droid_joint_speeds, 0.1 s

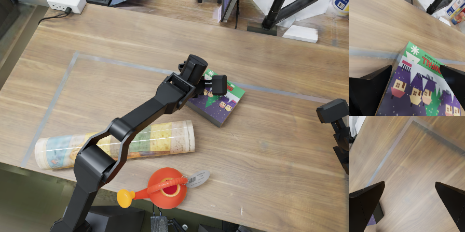R joints -21 105 94 -54 -8 34, 422 -380 162, 44 -1 -90, -71 -62 -34, 86. L joints -25 136 105 -11 4 -34, 566 -31 59, 64 -38 -66, -6 -89 46, 86. Camera 153 -17 765, 35 9 -93, 23 -97 -1

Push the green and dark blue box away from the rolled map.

[0.00, 0.00, 0.00, 0.00, 0.00, 0.00, 0.00, -0.34, 0.07, 0.14, -0.07, -0.44, -0.31, 0.00]
